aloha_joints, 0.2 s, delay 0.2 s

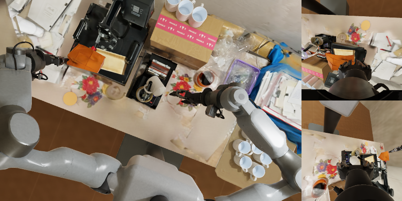R joints 38 48 -68 101 17 32 -59, 392 53 348, -17 58 -80, 6 82 58, 88. L joints 75 51 19 -85 57 -22 -46, 365 634 351, 35 -13 -93, -12 98 -18, 25. Camera 284 145 1331, 5 2 -100, 37 -93 0
[1.307, 0.885, 0.337, -1.490, 0.992, -0.377, -0.795, 0.28, 0.656, 0.839, -1.190, 1.764, 0.293, 0.562, -1.025, 0.99]

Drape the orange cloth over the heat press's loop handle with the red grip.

[1.307, 0.885, 0.337, -1.490, 0.991, -0.377, -0.798, 0.34, 0.656, 0.839, -1.190, 1.764, 0.293, 0.562, -1.025, 1.00]
